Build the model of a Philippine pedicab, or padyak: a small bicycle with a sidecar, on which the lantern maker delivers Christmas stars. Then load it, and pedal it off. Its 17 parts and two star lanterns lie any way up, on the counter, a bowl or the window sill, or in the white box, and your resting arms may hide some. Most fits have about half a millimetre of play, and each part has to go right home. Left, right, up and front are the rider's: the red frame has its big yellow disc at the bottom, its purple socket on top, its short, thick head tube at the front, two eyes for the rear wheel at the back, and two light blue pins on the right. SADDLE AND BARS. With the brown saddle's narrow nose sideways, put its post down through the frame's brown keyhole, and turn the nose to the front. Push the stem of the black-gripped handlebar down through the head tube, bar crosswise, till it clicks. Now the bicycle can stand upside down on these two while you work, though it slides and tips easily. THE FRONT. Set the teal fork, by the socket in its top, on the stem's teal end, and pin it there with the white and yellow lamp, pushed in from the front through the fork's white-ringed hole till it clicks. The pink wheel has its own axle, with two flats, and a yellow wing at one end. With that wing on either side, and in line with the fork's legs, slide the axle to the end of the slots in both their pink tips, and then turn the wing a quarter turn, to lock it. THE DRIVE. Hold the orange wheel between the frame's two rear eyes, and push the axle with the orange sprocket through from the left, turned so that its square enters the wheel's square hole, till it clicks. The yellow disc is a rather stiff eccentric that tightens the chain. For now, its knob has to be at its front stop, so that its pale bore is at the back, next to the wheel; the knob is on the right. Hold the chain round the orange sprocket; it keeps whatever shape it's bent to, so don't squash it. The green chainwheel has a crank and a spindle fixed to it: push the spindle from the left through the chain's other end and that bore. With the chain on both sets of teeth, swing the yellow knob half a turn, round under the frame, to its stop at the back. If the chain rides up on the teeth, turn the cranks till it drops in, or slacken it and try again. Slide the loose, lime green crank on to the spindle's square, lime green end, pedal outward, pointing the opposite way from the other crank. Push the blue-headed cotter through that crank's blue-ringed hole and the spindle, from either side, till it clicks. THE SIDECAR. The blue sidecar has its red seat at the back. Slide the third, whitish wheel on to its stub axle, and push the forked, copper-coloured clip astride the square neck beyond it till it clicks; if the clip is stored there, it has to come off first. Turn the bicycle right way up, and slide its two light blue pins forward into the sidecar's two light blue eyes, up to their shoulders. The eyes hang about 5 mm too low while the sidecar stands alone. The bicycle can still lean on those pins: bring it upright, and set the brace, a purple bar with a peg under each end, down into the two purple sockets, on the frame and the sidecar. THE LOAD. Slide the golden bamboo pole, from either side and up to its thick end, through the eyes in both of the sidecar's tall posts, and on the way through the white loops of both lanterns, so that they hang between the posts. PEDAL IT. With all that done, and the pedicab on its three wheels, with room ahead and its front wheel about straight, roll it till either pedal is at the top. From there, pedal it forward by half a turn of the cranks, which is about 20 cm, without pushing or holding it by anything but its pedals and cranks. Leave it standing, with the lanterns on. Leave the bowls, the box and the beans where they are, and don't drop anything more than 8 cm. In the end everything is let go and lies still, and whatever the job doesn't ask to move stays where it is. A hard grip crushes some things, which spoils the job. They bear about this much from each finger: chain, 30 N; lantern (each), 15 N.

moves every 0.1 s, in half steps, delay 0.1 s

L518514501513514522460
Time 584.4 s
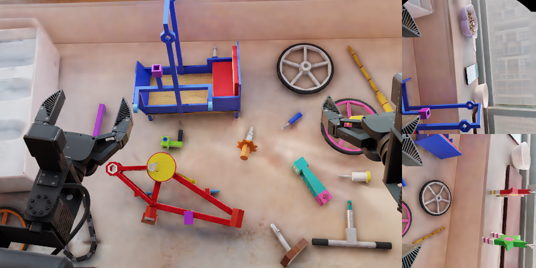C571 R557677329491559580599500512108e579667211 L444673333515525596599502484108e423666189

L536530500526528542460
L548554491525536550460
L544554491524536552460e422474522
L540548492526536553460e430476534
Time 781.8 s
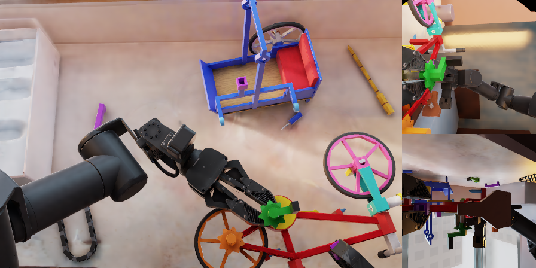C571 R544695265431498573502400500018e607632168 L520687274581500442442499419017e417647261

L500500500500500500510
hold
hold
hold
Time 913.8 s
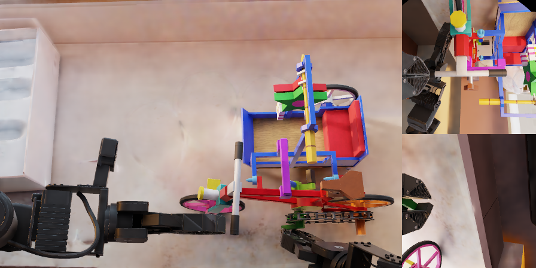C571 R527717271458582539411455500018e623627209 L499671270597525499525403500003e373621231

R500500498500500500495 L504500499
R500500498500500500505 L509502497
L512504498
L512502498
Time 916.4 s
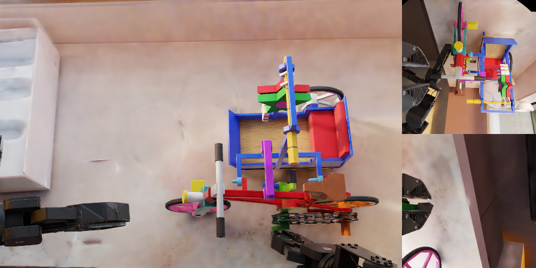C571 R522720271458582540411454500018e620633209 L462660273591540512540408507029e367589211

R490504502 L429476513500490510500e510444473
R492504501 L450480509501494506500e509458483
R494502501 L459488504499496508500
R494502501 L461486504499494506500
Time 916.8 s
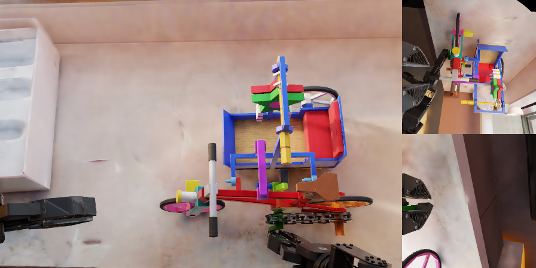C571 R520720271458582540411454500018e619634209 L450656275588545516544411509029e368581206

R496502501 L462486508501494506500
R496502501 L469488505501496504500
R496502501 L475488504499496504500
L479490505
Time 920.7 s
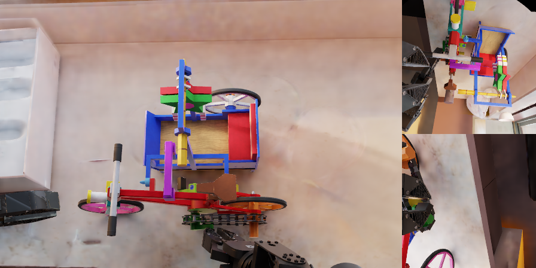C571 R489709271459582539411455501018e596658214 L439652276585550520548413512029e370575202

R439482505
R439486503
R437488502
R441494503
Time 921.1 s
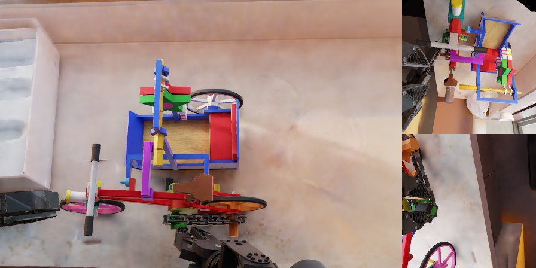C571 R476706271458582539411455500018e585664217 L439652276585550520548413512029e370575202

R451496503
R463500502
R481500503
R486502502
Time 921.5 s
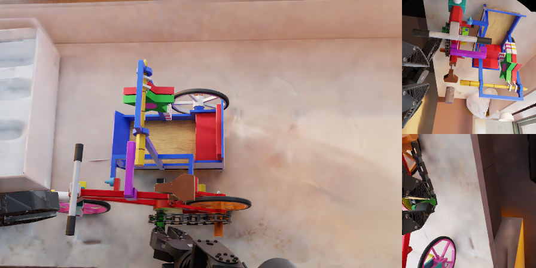C571 R467705271458582539411454500018e575667219 L439652276585550520548413512029e370575202

R483502504
R481502503
R486502502
R491502503
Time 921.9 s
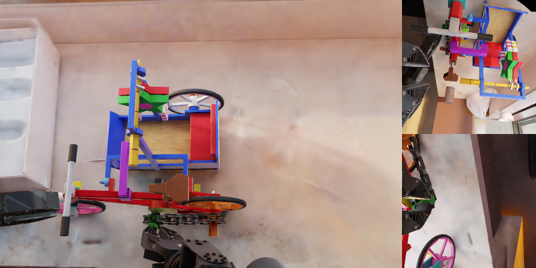C571 R463705271458582539411454500018e572668220 L439652276585550520548413512029e370575202

R491504503e496498516
R490504502e493498517
R490504502
R495502503
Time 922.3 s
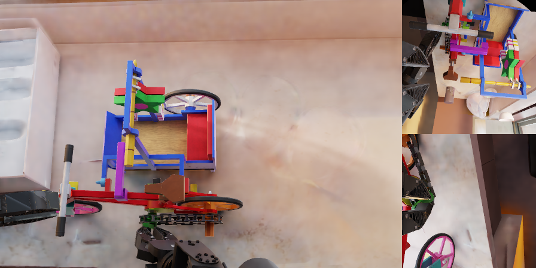C571 R460705271458582539411454500018e570668222 L439652276585550520548413512029e370575202

R501502504
R505502505
R506502503
R504502503
R504502503
R504502503
R504502503
R504502503
R504502503
R502500502
R502500500
R502500500500500500514
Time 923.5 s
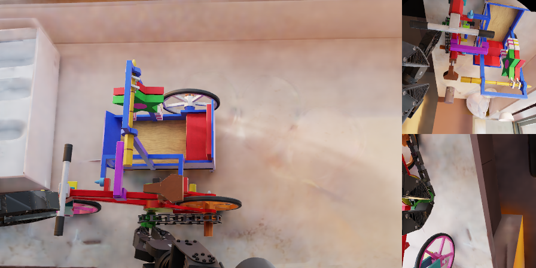C571 R460705271458582539411454500018e569668223 L439652276585550520548413512029e370575202

R502500502500500500514
R500498502500500500511
R498496500
R496496499
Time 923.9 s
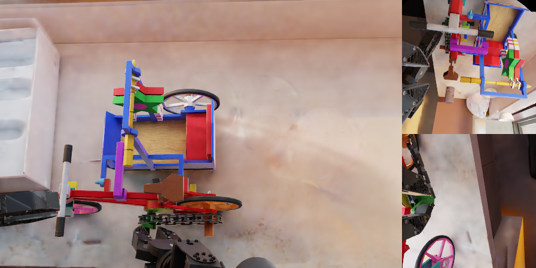C571 R461706271459582539411455500031e570668223 L439652276585550520548413512029e370575202

R496496499
R496496499
R498496500
R515464484
R531434468
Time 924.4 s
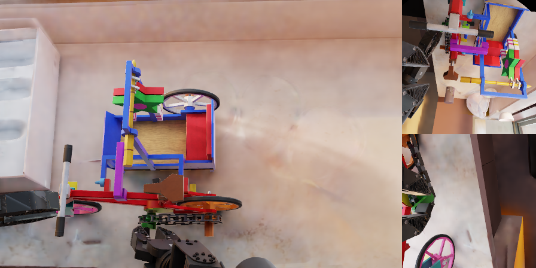C571 R461704271459582539411455500031e570668222 L439652276585550520548413512029e370575202

R538422461
R540422462
R524454477e517494505
R507488493e509496507
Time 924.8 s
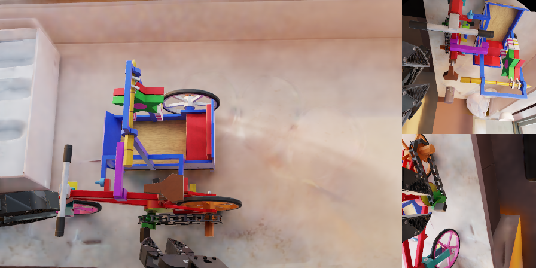C571 R468688264458582539411454500031e574667221 L439652276585550520548413512029e370575202

R503504496
R503504496
R502502498
hold
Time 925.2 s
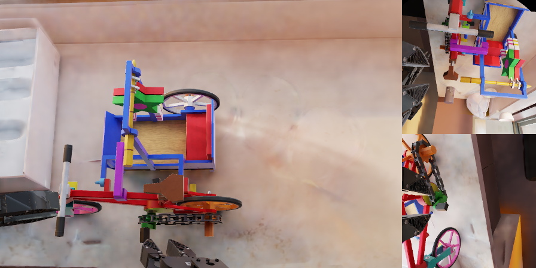C571 R468689264458582539411454500031e575667222 L439652276585550520548413512029e370575202

hold
hold
hold
hold
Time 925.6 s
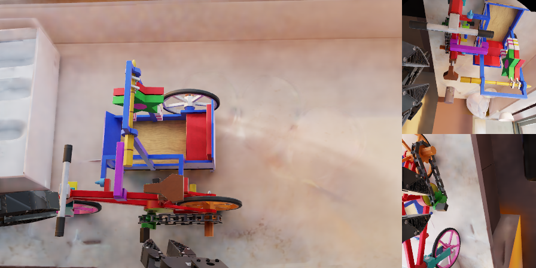C571 R468689264458582539411455500031e575667222 L439652276585550520548413512029e370575202

hold
hold
hold
hold
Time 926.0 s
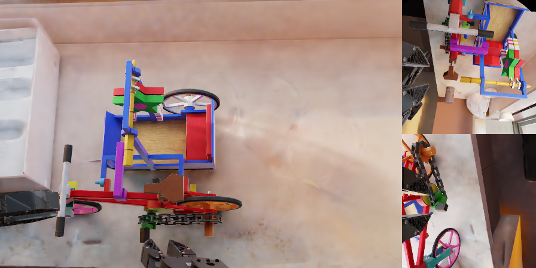C571 R468689264458582539411455500031e575667222 L439652276585550520548413512029e370575202

hold
hold
hold
hold
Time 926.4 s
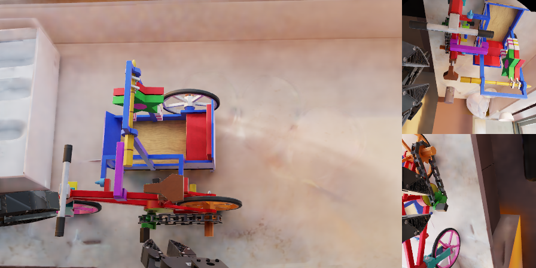C571 R468689264458582539411455500031e575667222 L439652276585550520548413512029e370575202

done
